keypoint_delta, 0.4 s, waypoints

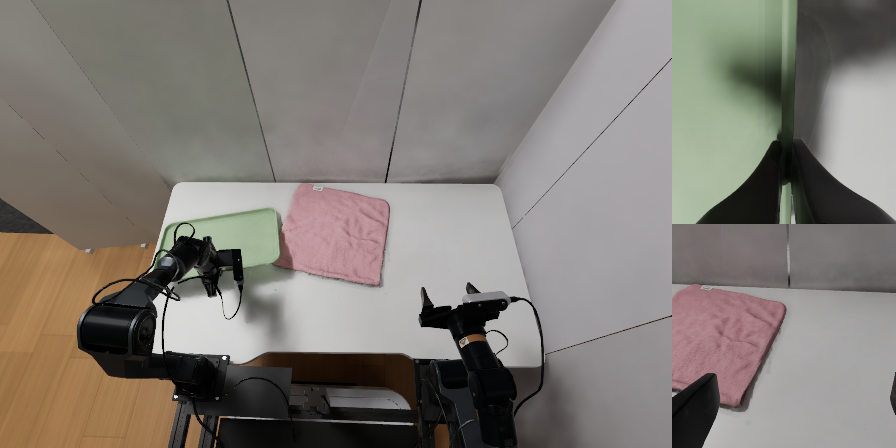R 246 756 250, -10 41 91, 99 1 11, 100. L -342 935 366, -8 98 16, 20 17 -97, 6. Camera 1032, 0 87 49, 100 0 0

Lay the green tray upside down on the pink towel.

R493501535495492497484483509 L544493515490500495479502477
